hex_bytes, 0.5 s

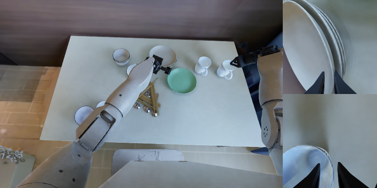R 597 733 534, -22 89 41, 92 5 39, 25. L 118 776 546, 30 77 56, -37 64 -68, 14. Base. Head 0 67. Camera 841, 1 92 39, 100 -1 0

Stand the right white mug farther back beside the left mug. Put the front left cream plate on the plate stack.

8C27405A17DA83B742B678118BC4837B27EE7DFD91800800800800800
